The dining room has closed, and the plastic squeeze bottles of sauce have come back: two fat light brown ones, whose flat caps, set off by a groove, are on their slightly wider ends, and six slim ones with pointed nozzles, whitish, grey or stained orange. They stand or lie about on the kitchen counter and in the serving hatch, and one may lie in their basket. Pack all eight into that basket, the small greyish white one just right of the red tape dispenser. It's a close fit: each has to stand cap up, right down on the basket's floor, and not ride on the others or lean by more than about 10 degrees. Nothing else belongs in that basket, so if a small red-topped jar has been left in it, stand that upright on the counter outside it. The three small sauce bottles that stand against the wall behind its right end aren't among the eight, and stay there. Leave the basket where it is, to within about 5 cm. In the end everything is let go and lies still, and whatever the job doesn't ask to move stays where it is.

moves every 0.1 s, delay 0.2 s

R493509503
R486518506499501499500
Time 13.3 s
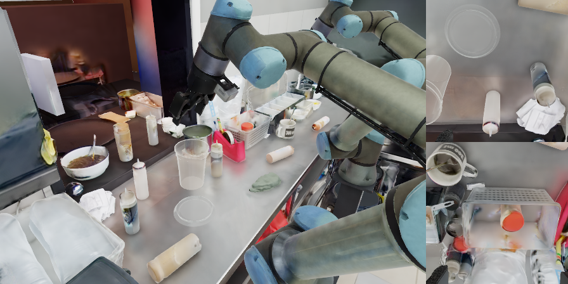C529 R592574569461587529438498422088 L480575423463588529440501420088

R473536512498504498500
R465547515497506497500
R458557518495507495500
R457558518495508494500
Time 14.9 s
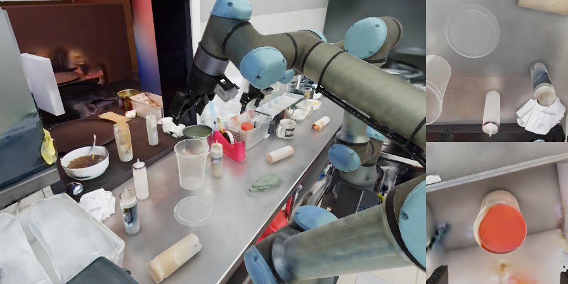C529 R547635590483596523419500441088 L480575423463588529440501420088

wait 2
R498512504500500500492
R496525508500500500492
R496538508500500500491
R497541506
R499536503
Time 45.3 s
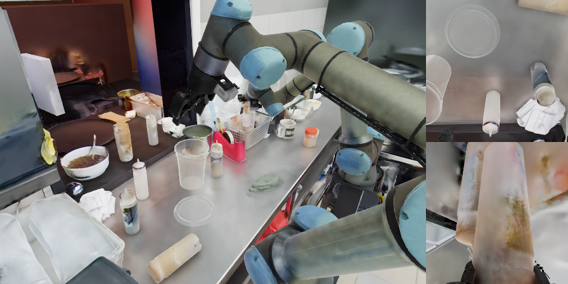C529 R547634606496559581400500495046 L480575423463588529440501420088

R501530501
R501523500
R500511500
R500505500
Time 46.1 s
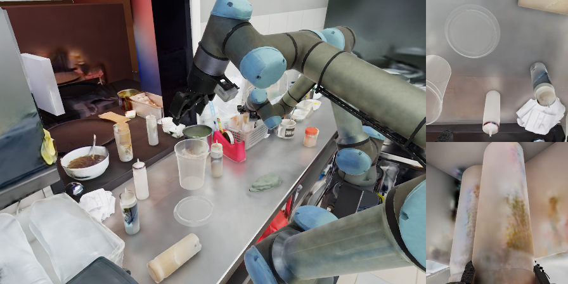C529 R547646607496559581400500495046 L480575423463588529440501420088

R500501500500500500512 L488541475506486490500
R500500500500500500508 L485553468508480486500
R500487500 L483562463510471481500
R500475500 L484561464510468478500
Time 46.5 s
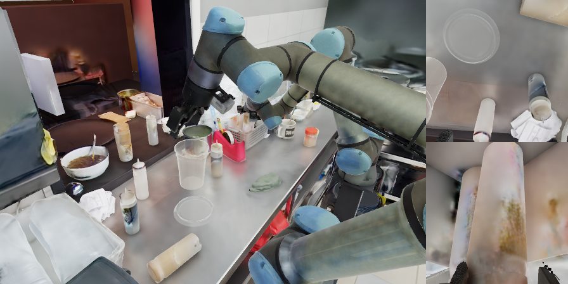C529 R547646607496559581400500495058 L477587415468590529453512413088

R501455501500499500500 L484559465509465476500
R503446501499498500500 L484557465508465476500
R513433503493494497505 L485556466506464476500
R521428505488490495505 L485557466505464476500
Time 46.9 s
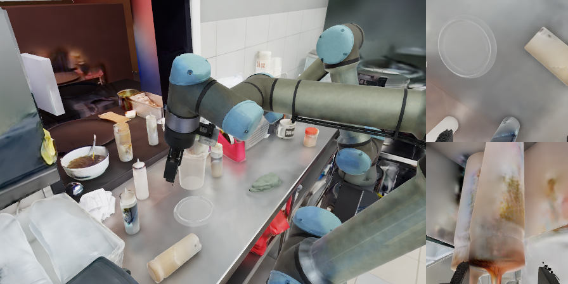C529 R548634607496560580400501494058 L471609402483594529499530405088

R531424507485487494510 L484560464503465476500
R534427507485486494506 L483563462501465477500
R539429508484485494512 L483562462500471481500
R540429508483483494507 L483560464499476485500
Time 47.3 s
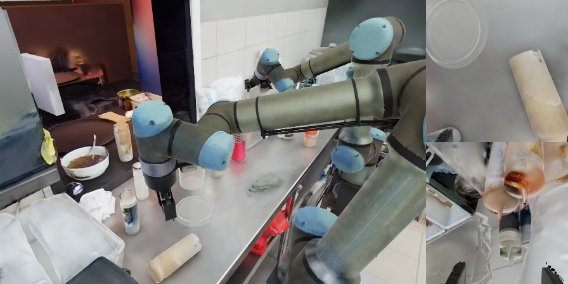C529 R558608608490573567402506479068 L464631389499596529550526417088

R541430509482482495513 L487547471500487492500
R540430508482481496507 L491535479500494496500
R539433508485483497511 L496516490
R538435508488486498505 L498507496
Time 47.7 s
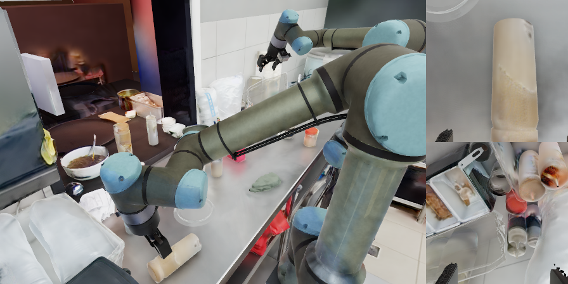C529 R571586611484586548409506459078 L460648379505596529569518430088

R530450506492491499506
R522464505495494500500
R510484502498497500500
R504492502
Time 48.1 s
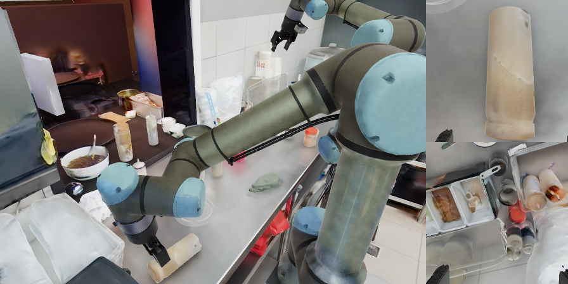C529 R584564614479593531417500444087 L459651377506595529569517430088

hold
hold
hold
hold
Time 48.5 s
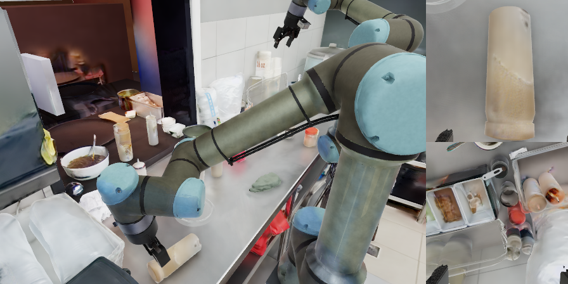C529 R585562614479593530418500443087 L459651377506595529569517430088

L501511502
L502523503499499501500
L504539507
L504545508498499501500
L503547510
L503545510
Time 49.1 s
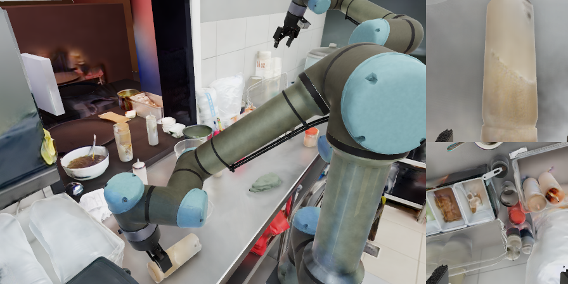C529 R585562614479593530418500443087 L459660379504596528569518430088

L502535508
L502526506
L501512503
L501506501
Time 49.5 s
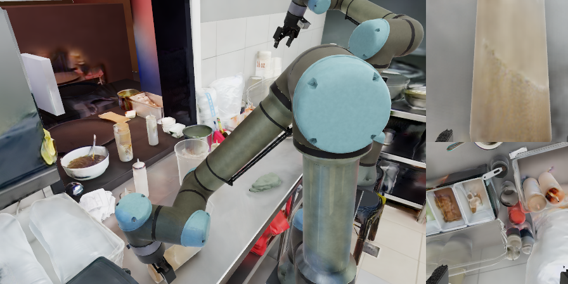C529 R585562614479593530418500443087 L460675382504596528570517430088

L501500500
hold
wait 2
L501500500500500500460
L501500500500500500460
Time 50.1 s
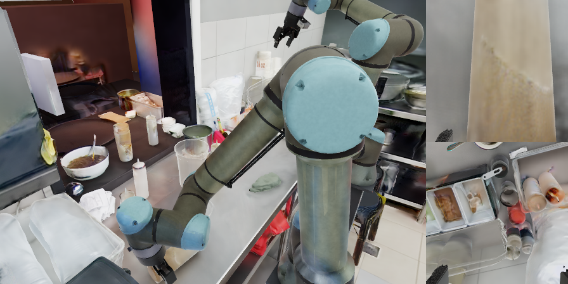C529 R585562614479593530418500443087 L460677382504596528570517430088

L500500500500500500460
L499500500500500500460
L499500500500500500460
L500500500500500500460
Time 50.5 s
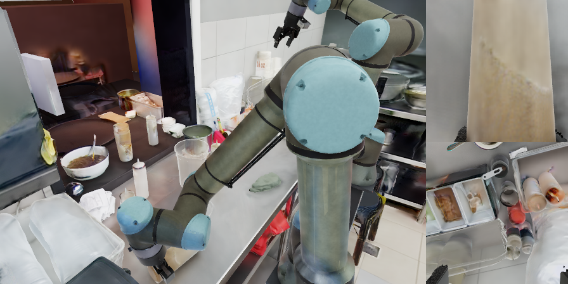C529 R585562614479593530418500443087 L460677382504596528570517430063

L500500500500500500460
hold
L500490500
L500480500
L499468501
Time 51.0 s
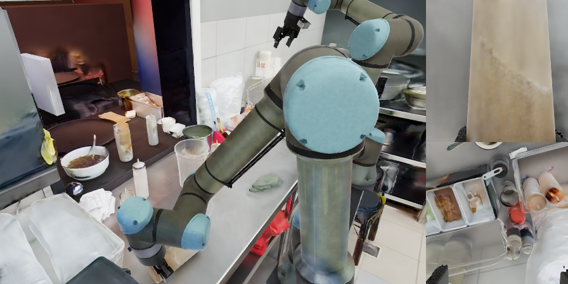C529 R585562614479593530418500443087 L460677382504596527570517430062

L500465501
L505457512503504502490
L510451523505508503490
L519451544507512505490
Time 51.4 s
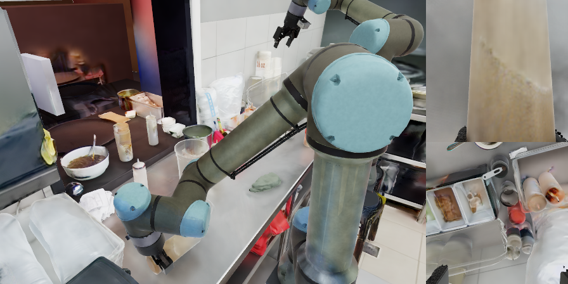C529 R585562614479593530418500443087 L461664383504596528569518430062

L525456555507513506490
L531465565507514506490
L531470566507513506490
L532474568507515507490
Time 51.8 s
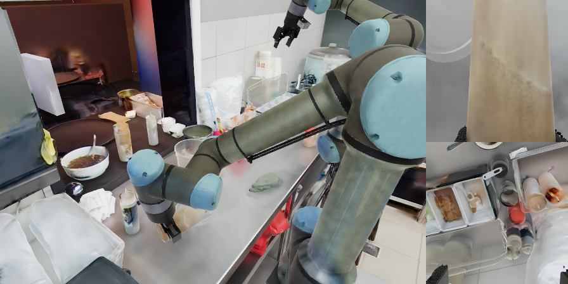C529 R585562614479593530418500443087 L468649399503594535557527423062

L532474569509516509490
L532474569510518510490
L532474569510518511490
L532474568510519512490
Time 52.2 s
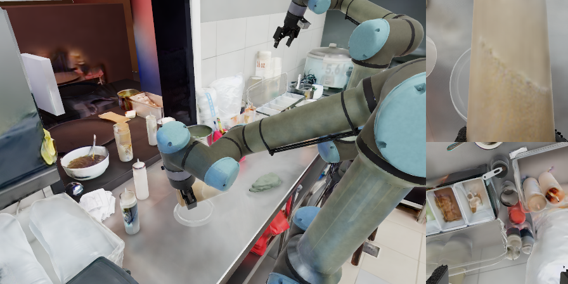C529 R585562614479593530418500443087 L481638427502589545535542416062

L532474568511519513490
L532474568511519515490
L532474569511519516490
L532474569511519517490
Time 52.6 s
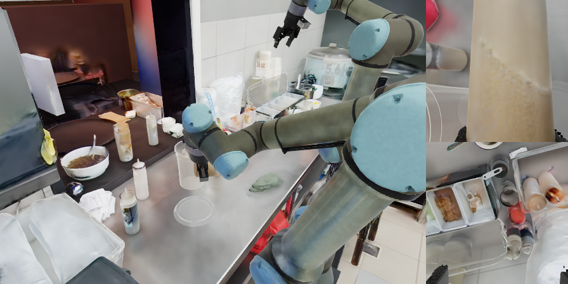C529 R585562614479593530418500443087 L492630449500583555510555417062

L532475568511519517490
L533475568511519518490
L532474569511518519490
L532474569511517520490
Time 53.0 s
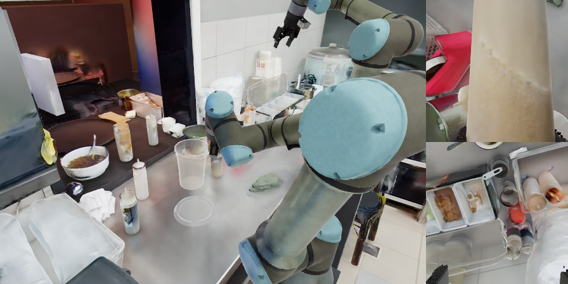C529 R585562614479593530418500443087 L504620474498574567478565427062

L532474569511517521490
L532474569511516522490
L532474569511515522490
L532474568510513522490
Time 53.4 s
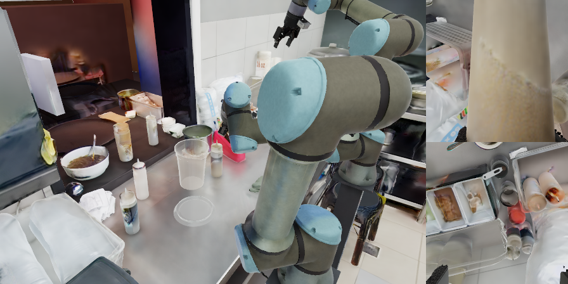C529 R585562614479593530418500443087 L516611499496563577447564445062

L532474568510513521490
L532475569509512521490
L532478569509511521490
L533481570509509522490
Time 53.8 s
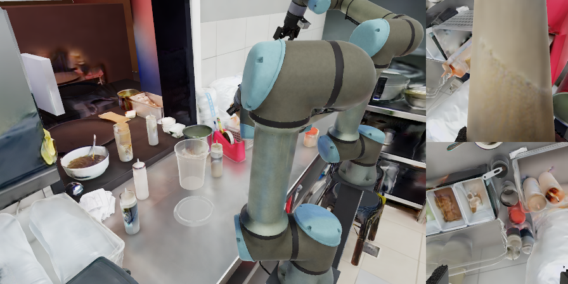C529 R585562614479593530418500443087 L528602524495551586422552464062

L533484570509509521490
L534489571508508520490
L533492571507507519490
L534497572507505517490
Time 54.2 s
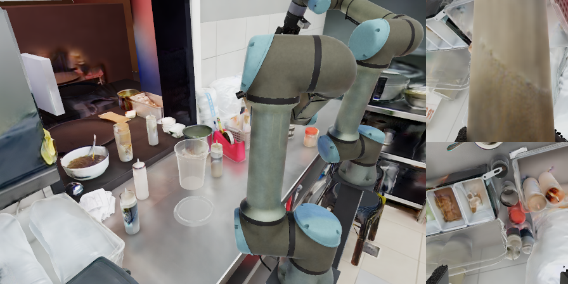C529 R585562614479593530418500443087 L541594553494538592406529481062

L533499572506505516490
L534503572505504514490
L533504571505503514490
L531505564504502510490
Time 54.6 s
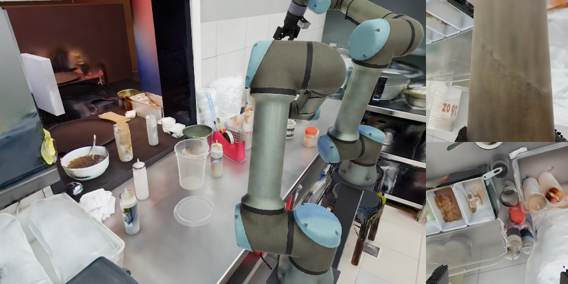C529 R585562614479593530418500443087 L554594580493529595401510489062

L527504558503502507490
L520504543501501503490
L515503532
L507502515
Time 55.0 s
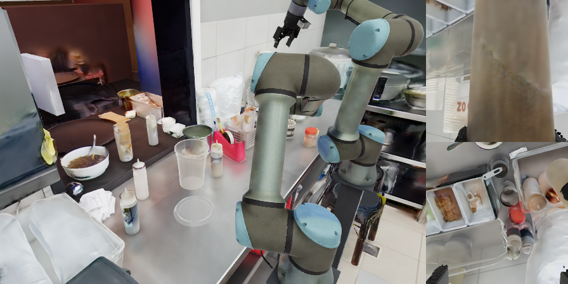C529 R585562614479593530418500443087 L564595599492524597400501492062

L503501506
hold
hold
hold
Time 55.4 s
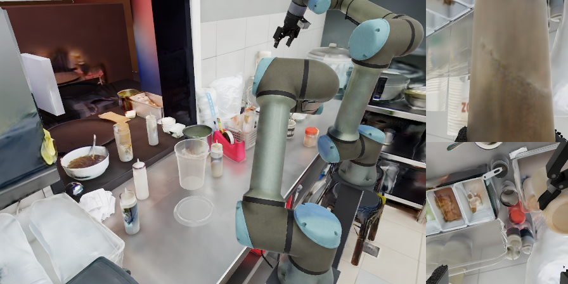C529 R585562614479593530418500443087 L566595605492524597400500492062

hold
L499509504
L498519507
L498528508
L498530505499500500490
L499532503
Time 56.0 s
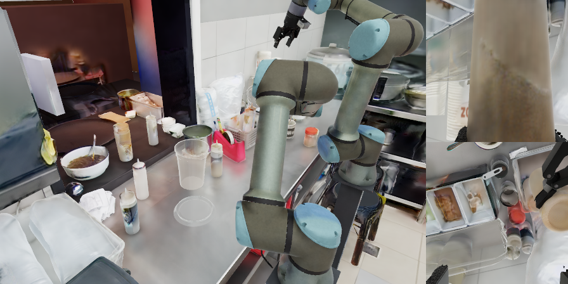C529 R585562614479593530418500443087 L566600607492524597400500492062

L499534501
L500534500
L500534500
L500533500
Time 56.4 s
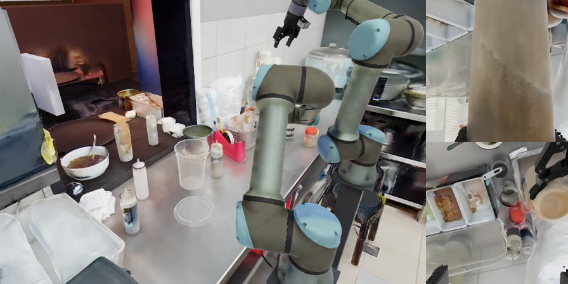C529 R585562614479593530418500443087 L566611608492525597400500492062

L500534500
L500531500
L500528500
L500517500
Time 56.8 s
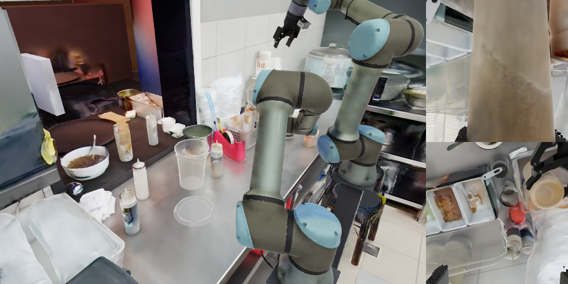C529 R585562614479593530418500443087 L566623608492525597400500492062

L500507500
hold
hold
hold
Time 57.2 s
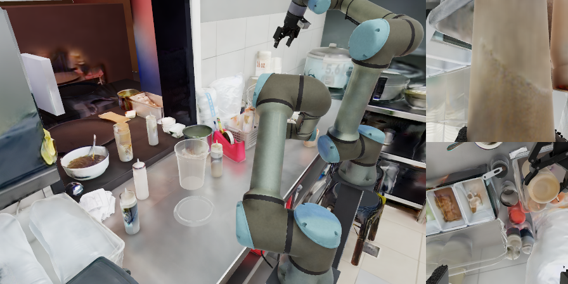C529 R585562614479593530418500443087 L566629608492525597400500492062

L503506500500500501490
L507512499500500502490
L509517499500500503490
L509518499499500503490
L506519500
L504519500
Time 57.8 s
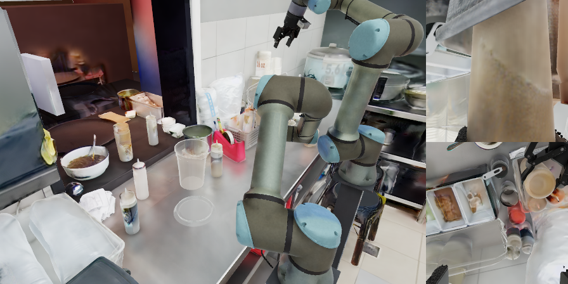C529 R585562614479593530418500443087 L568633607491525596400498492062

L501512500
L501505500
hold
hold
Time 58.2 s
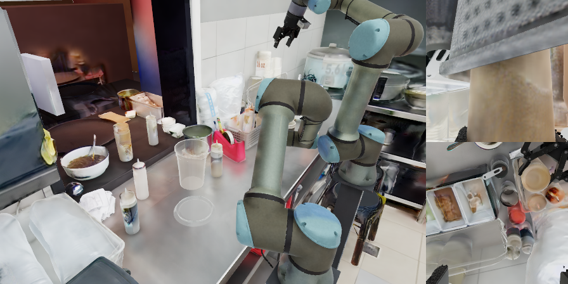C529 R585562614479593530418500443087 L569639607491526596400497492062

L500504500
L500508501501502500490
L500511501
L499511501501503500490
L499511500
L499511500
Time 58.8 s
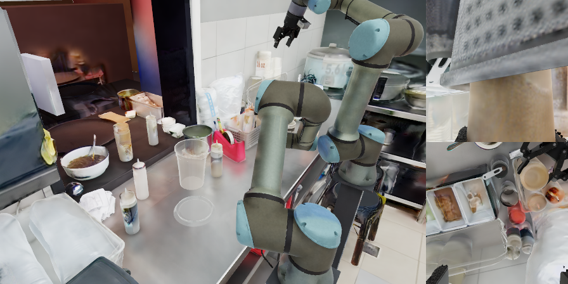C529 R585562614479593530418500443087 L570642607493525597400497494062

L499507500
L499503500
L500502500
L500502500
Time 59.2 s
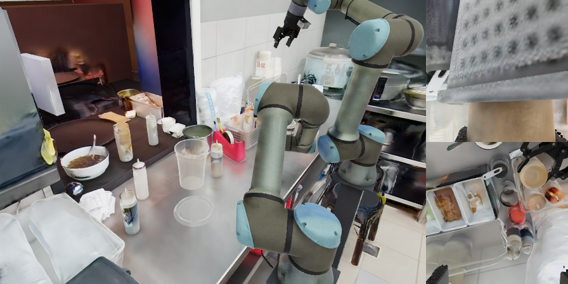C529 R585562614479593530418500443087 L570644607494524597400497495062

L499502500
L500502500
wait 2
L500502500499500500514
L500502500499500500512
L499502500499500500512
L499500499500500500507
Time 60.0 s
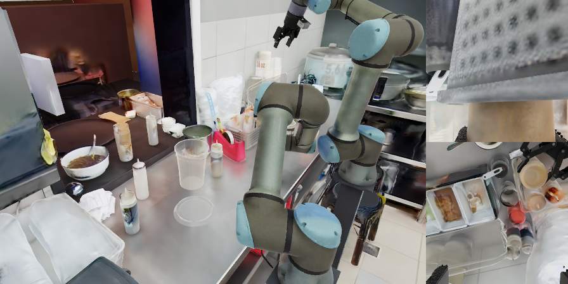C529 R585562614479593530418500443087 L570645608494525597400497495067

L500488499
L500476500
L498460498
L497453496
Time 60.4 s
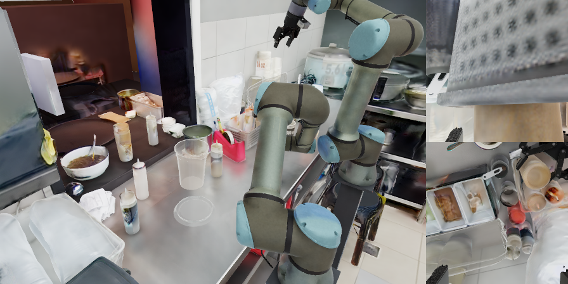C529 R585562614479593530418500443087 L569643607494525597400497495074

L484454479497499498500
L472459464495497497500
L459471448494496495500
L456480443494496496500
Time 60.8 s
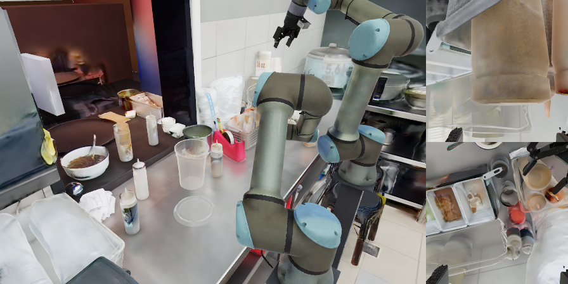C529 R585562614479593530418500443087 L564627601493529596400498494074

L453491439494495495500
L453494439493495495500
L453496439492494494500
L453496439491494494500
